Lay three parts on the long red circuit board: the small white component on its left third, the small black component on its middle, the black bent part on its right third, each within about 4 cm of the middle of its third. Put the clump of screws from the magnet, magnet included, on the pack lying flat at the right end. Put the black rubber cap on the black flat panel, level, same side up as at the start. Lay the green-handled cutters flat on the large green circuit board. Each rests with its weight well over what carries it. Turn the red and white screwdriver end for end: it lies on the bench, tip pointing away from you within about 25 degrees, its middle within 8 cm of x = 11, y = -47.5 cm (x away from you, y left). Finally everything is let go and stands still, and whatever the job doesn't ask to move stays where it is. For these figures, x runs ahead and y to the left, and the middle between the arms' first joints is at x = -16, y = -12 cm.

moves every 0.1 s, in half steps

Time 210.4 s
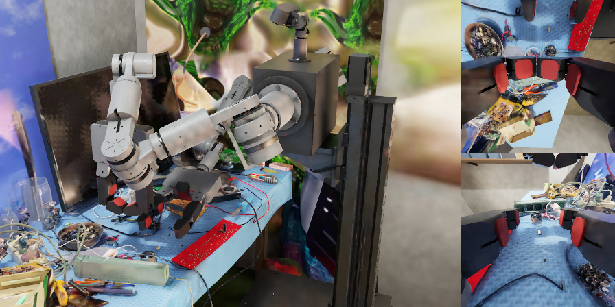C520 R446700634460525412409499541106e514619768 L427680610500600500591500458000e436608555

L498498496
L498498496500496500500
L498496496
L498496496500496500500
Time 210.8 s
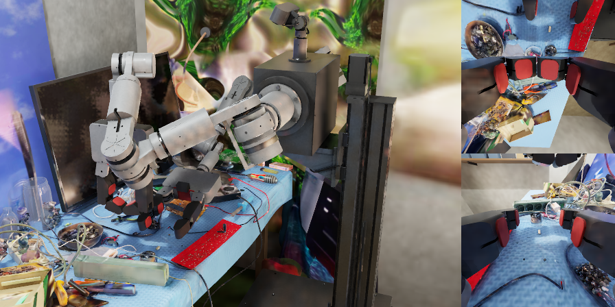C520 R446700634460526412409499541106e514619769 L427680609500600500592500460000e436608555

L498498496
L498498496
hold
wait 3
R498508494500500500460
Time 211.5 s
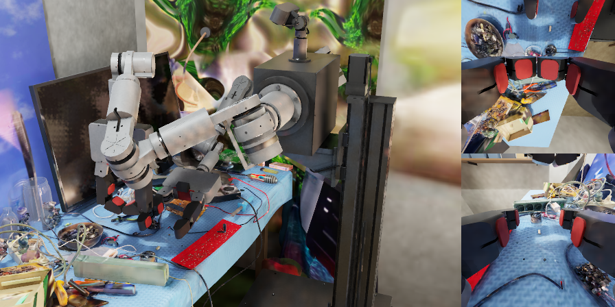C520 R446700634460526412409500541075e515620768 L427679609500600500592500461000e437608554

R495516489500498500460
R495518489
R499514487500498500483
R498512490500498500492
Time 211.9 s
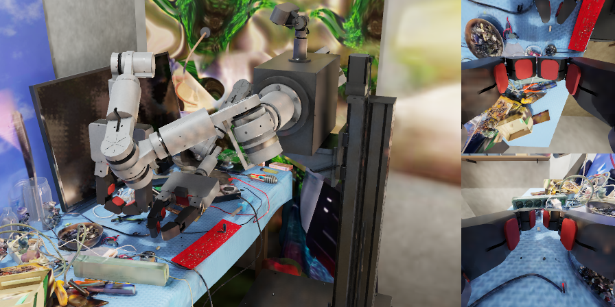C520 R445704633461526412409500540045e515622764 L427679609500600500592500461000e437608554

R500508494500498500530
R500508494
R498512496498498501513
R500512496498498501509
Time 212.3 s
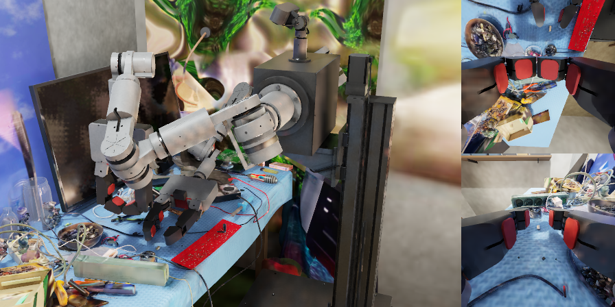C520 R444706632462526411408500540060e515624762 L427679609500600500592500461000e437608554

R502510495
R500508496500500500517
R499508498
R499506498
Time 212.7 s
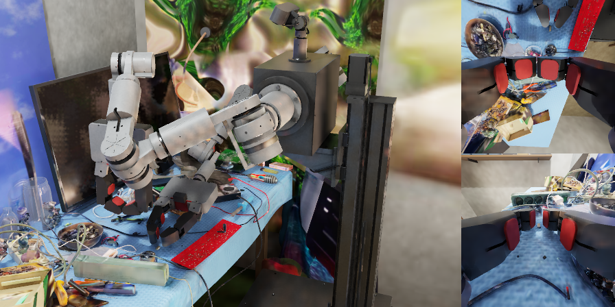C520 R444709632462526411408500539044e516626760 L427679609500600500592500461000e437608554

R499506498500498500517
R501506497
R501506497e504510505
R501506497500500500516e503510507
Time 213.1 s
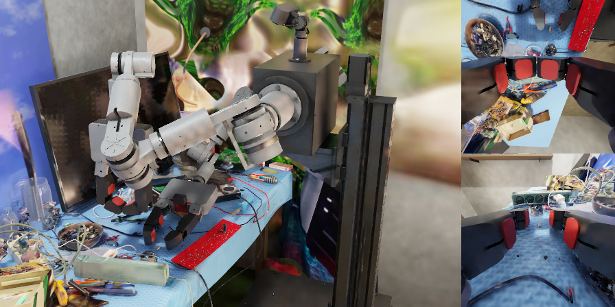C520 R445710631463526411408500538061e516628759 L427679609500600500592500461000e437608554

R500504500
R500504500500500500505
R500504500500500500518
R502504499
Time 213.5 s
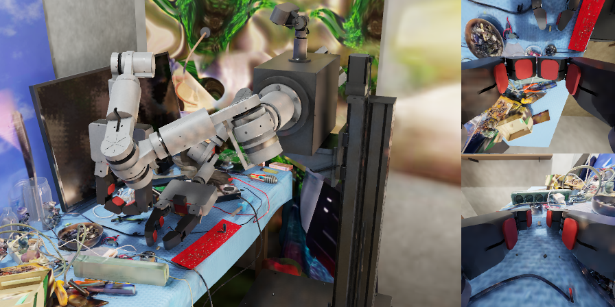C520 R444711631463526411408500539044e517629759 L427679609500600500592500461000e436608554

R500506500500500500509
R499504498500500500517
R499504498
R502504499500500500518
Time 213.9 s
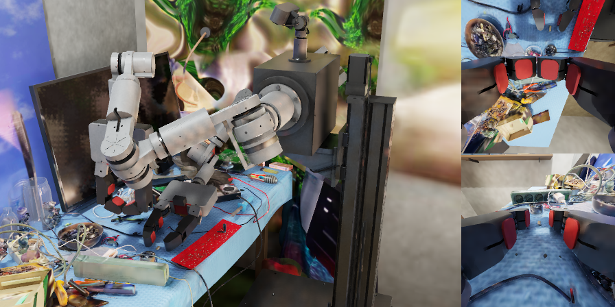C520 R445711631463525411408500538053e517630758 L427679609500600500592500461000e436608554

R502504499
R500506500500500500506
R498504501500500500508
R500500500500500500500
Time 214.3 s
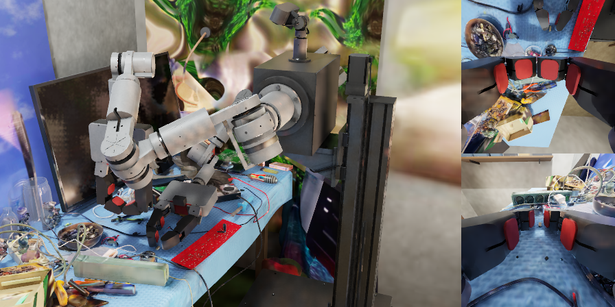C520 R445711630463525410408501538047e517630757 L427679609500600500592500461000e437608554

R500500500500500500521
hold
R502502499500500500516
R500500500500500500509
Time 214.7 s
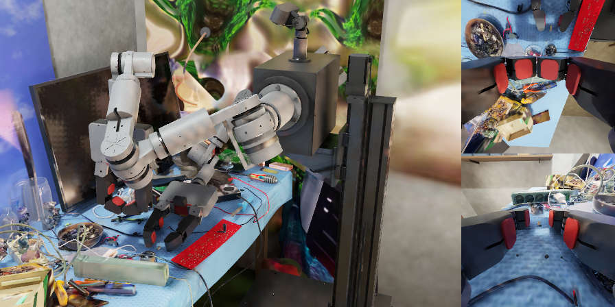C520 R445711630463525411408500538045e517630757 L427679609500600500592500461000e437608554

hold
R500500500500500500518
hold
hold
